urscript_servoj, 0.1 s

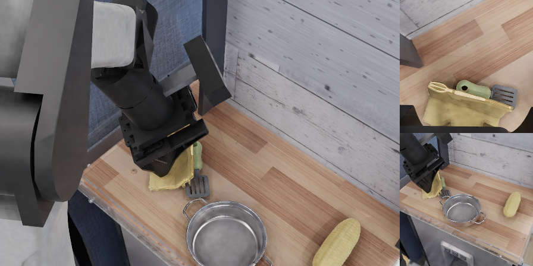R joints 35 103 63 -39 22 64, 287 168 17, 35 -21 -91, -51 -86 0, 45. Camera 8 -162 613, 46 41 -78, 66 -75 0
servoj([0.6107, 1.8041, 1.0915, -0.6749, 0.3850, 1.1126])
rq_move(98)

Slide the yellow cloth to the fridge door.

servoj([0.6186, 1.8150, 1.1039, -0.6943, 0.3691, 1.1238])
rq_move(94)
